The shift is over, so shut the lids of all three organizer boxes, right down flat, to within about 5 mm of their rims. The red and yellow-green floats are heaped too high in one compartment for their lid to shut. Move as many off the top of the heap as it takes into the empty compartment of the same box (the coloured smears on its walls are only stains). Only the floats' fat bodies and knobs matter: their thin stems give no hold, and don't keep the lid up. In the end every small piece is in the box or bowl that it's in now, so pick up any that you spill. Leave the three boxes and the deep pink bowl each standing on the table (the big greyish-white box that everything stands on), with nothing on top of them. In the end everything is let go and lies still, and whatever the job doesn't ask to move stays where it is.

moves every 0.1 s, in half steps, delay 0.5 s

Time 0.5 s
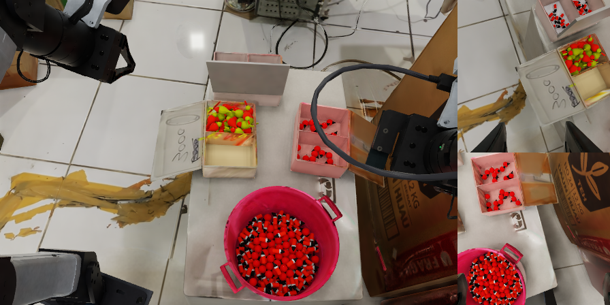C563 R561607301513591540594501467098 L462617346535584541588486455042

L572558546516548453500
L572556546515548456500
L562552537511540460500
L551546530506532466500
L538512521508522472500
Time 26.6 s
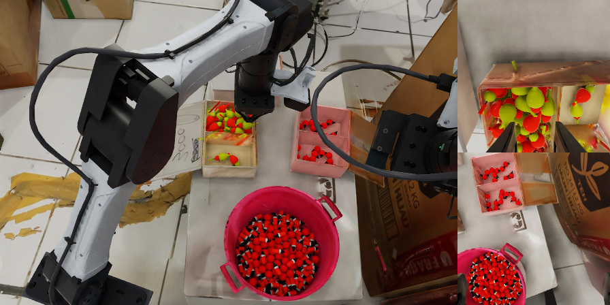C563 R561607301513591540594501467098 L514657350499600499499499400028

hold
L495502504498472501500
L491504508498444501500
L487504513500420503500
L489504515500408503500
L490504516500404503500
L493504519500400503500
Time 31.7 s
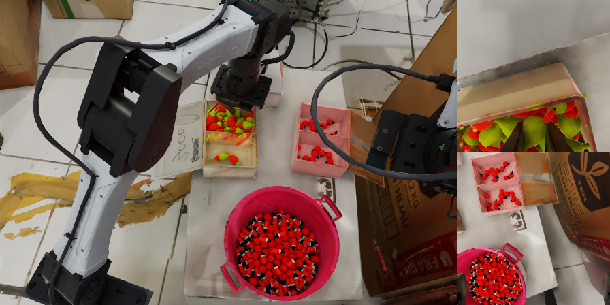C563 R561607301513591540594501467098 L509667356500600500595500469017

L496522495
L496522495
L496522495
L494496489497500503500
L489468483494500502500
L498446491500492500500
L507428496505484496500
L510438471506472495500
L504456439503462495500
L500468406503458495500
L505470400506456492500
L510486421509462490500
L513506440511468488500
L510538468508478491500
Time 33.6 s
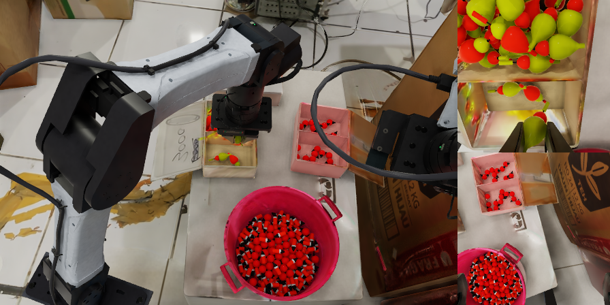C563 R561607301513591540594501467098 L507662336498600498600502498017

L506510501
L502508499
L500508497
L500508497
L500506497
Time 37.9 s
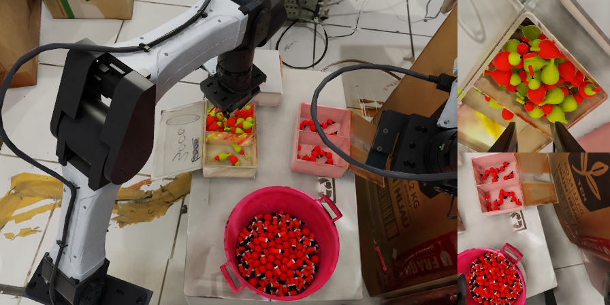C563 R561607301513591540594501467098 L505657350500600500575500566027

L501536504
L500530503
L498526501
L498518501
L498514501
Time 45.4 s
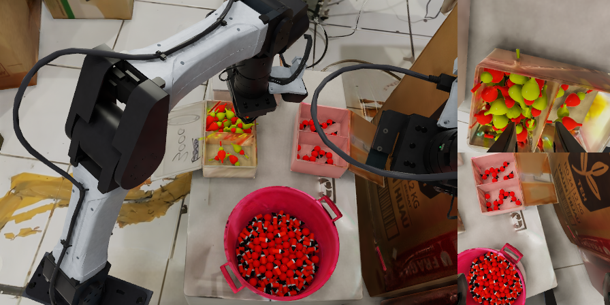C563 R561607301513591540594501467098 L513656349500600501520501402027

L492516494493504504500
L492516494491502502500
L495514494491500502500
L498508494493500501500
L499502496
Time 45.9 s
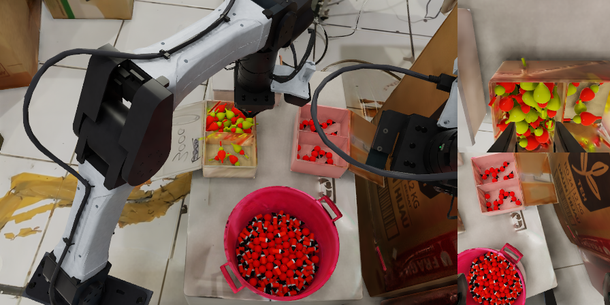C563 R561607301513591540594501467098 L514655351500600503501503400027

L503496497
L503496497
L503496500
L503496500
hold
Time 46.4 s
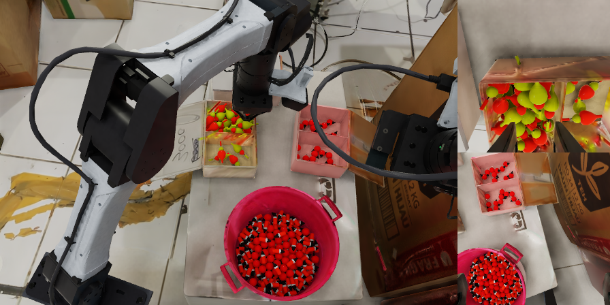C563 R561607301513591540594501467098 L513658350498600500499500400027

hold
hold
hold
L499512506504500499500
L496524511
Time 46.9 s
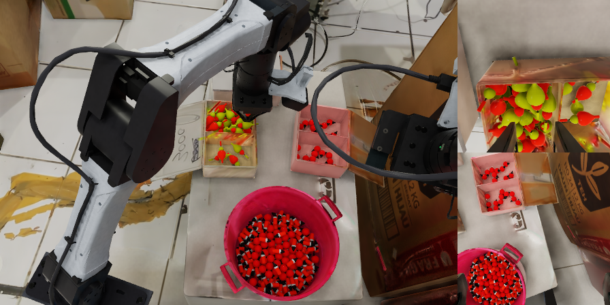C563 R561607301513591540594501467098 L513657350499600499499499400027

L498534510
L498532510
L500532510
L501534507
L499538506
L499542506
L503532503503500500500
L503526500
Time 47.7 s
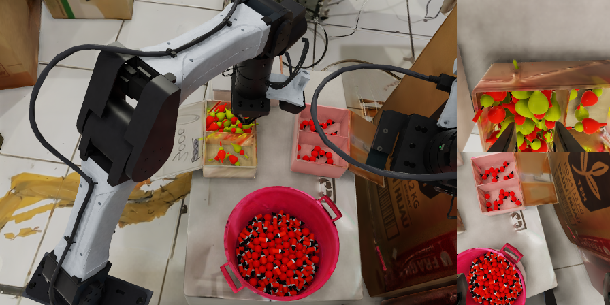C563 R561607301513591540594501467098 L513661351499600499499499400027

L500520500
L499518498
L500512500
L500510500
L500510500
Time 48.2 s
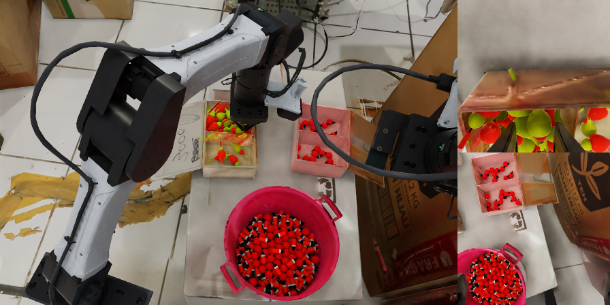C563 R561607301513591540594501467098 L512667351499600499499499400027

L500510500
L499510498
L497508500
L497504500
L497504500
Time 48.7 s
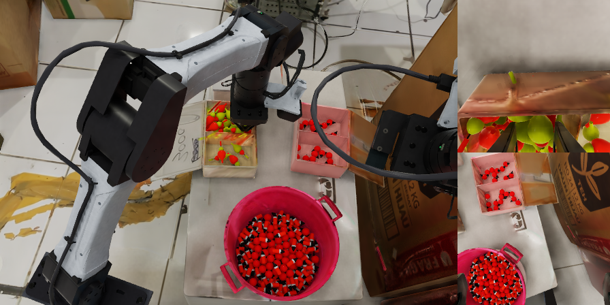C563 R561607301513591540594501467098 L513668351499600499499499400027

L497504500
L497504500
L497504500498500501485
L496502498498500501485
L496502493496500501492
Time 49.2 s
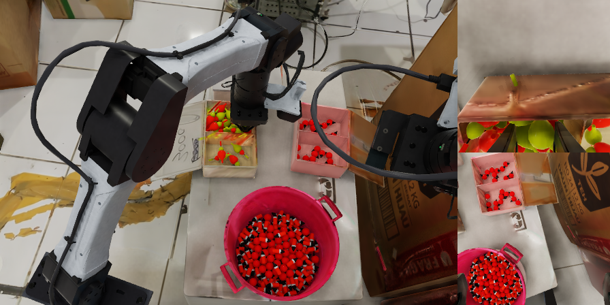C563 R561607301513591540594501467098 L513668351500600500499500400027

L497502490
L497502490
L497502490
L492502484493500504506
L488502479489500506500
L489472486494500502500
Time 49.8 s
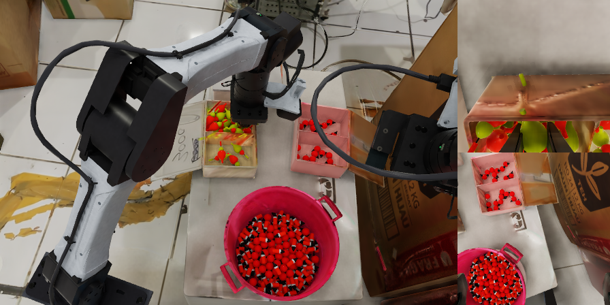C563 R561607301513591540594501467098 L513669352500600502500502400017

L489444493497500500500
L489434471499498498500
L494426455503498495500
L497442440509498490500
L502458428514500486500
L509494451514500486500
L520522486516498484500
L523540515513496487500
L517546520511496491500
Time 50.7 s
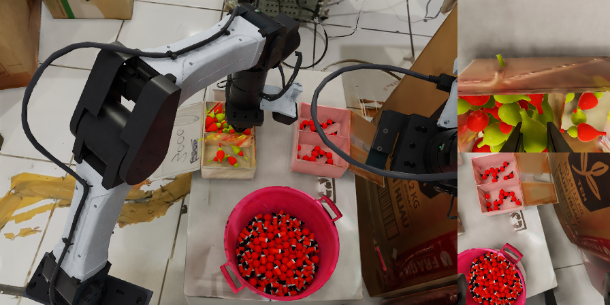C563 R561607301513591540594501467098 L509665346496600497500497400017

L519526526511498491500
L522514526511498491500
L522500526511498491500
L520496525511498491500
L518494522509498492500
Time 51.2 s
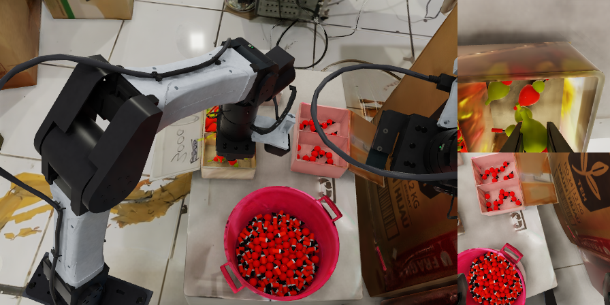C563 R561607301513591540594501467098 L505669333495600495498495400017

L518494522509498492500
L515494518508498494500
L510494515506498495500
L509494511505498496500
L506494508
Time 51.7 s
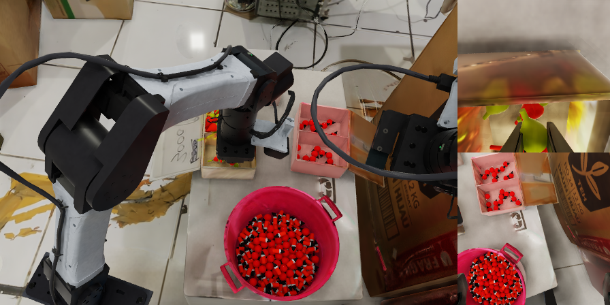C563 R561607301513591540594501467098 L506672333496600496498496400017

L504494505
L501494504
L501496504
L501496502
hold
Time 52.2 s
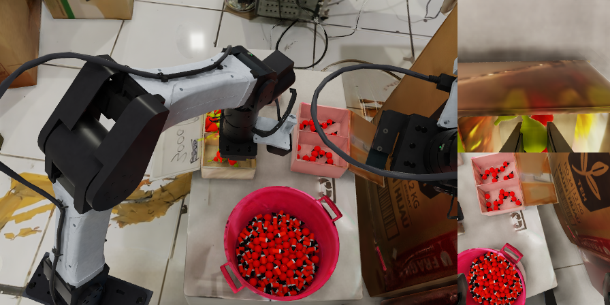C563 R561607301513591540594501467098 L507672335499600499499499400017

hold
hold
L492498494497500503514
L487498487494500505511
L486468486494502505506
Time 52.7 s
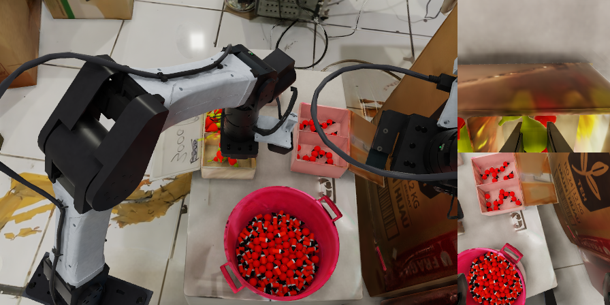C563 R561607301513591540594501467098 L508672336499600500499500400017

L486436483494504505500
L482420497490506503500
L475416508486510502500
L455436527478508502500
L440462537470508504500
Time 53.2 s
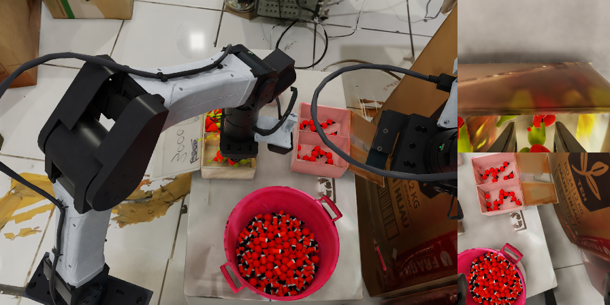C563 R561607301513591540594501467098 L508672335499600499499499400028

L432492543464508507500
L435512544461508506500
L450512534467508504500
L466502528477508501500
L481500503482508500500
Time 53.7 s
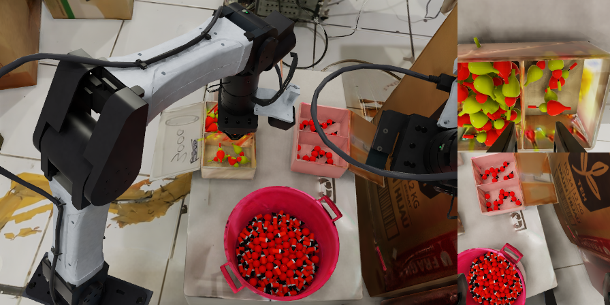C563 R561607301513591540594501467098 L506657342501600498499498400028

L492502484484508500500
L497506471483508501500
L497510474486506502500
L499510477487506500500
L499510480487506500500
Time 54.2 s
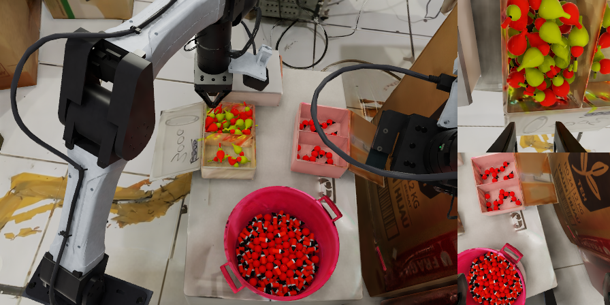C563 R561607301513591540594501467098 L496656358500599488502488401028

L500510482488504502500
L498510486491504502500
L501504492
L502498496
hold
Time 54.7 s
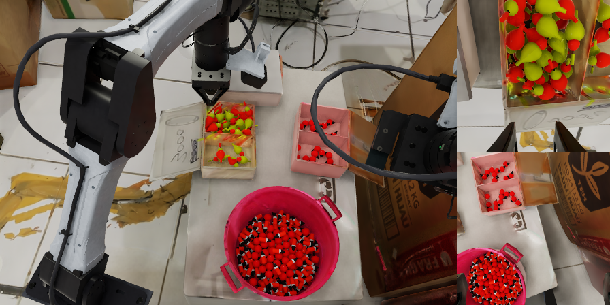C563 R561607301513591540594501467098 L495656357499599485500485401028

hold
hold
hold
hold
L506510501503498497509
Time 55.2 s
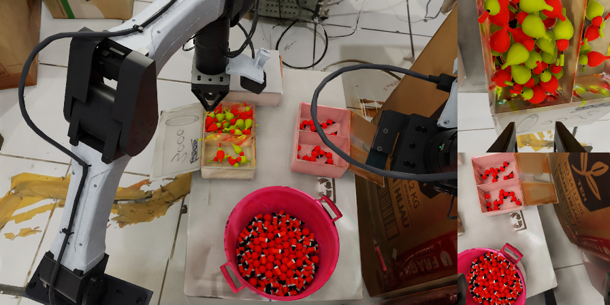C563 R561607301513591540594501467098 L495657355498598480498480402028

L510522500507498496509
L510528500507498496505
L512520505509496495500
L511506514514496491500
L509506514512496493500
L508508509511496494500
L509506511512496493500
L504510507509496495500
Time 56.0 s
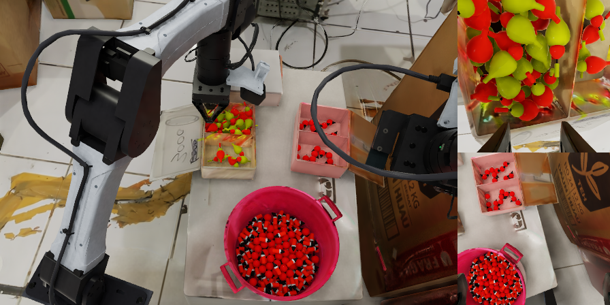C563 R561607301513591540594501467098 L495663352496597477497477403036

L499510506507496496500
L499502506509496498500
L499502506507496499500
L498502507504496499500
L498500507504496499500
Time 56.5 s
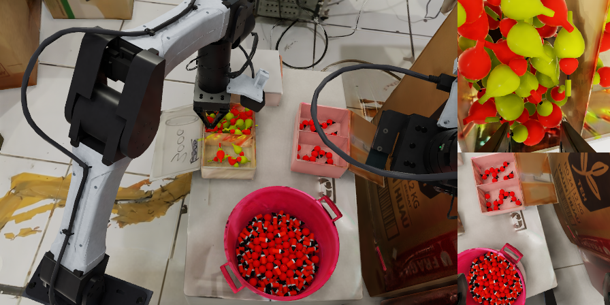C563 R561607301513591540594501467098 L495668352497597477497477403036

L501500507504496499500
L499500506504496499500
L499500506504496499500
L499500506
L499500506
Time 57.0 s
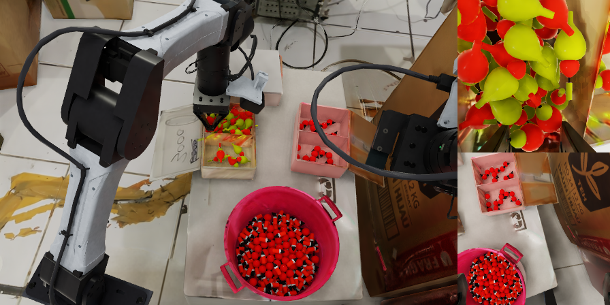C563 R561607301513591540594501467098 L495669351498598479497479402036

L499500506
L499500506
L498500504
L498498504
hold
hold
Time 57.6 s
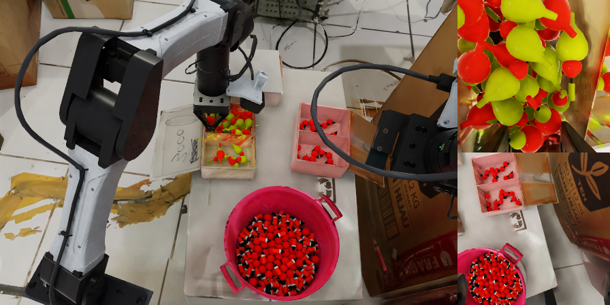C563 R561607301513591540594501467098 L495669352499598480498480402036

hold
hold
hold
hold
L499498498500500503477
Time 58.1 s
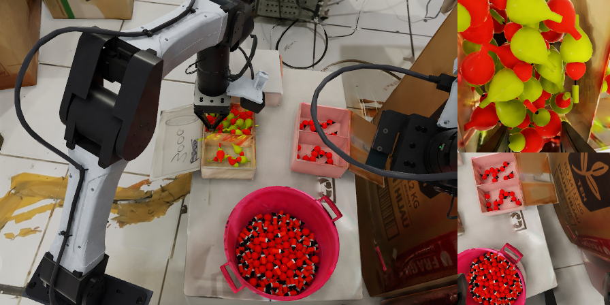C563 R561607301513591540594501467098 L496669352499598480498480402036

L499498498498500501477
L500498497498500501487
L499498498500500500494
L500498497500500500494
L499498498500500500494
L495496491497500503504
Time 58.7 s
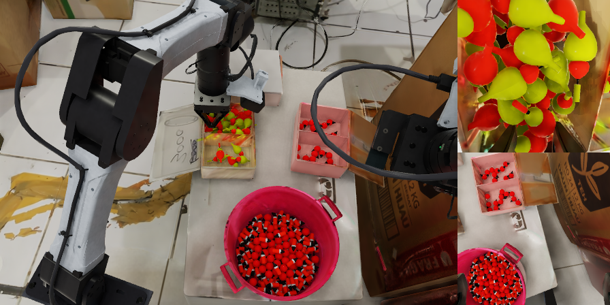C563 R561607301513591540594501467098 L496669352499598481498481402023

L492494484493500504500
L500468490497498503500
L507444496501498502500
L514430498512496498500
L520432493522494498500
L520452458526496497500
L519472432530496496500
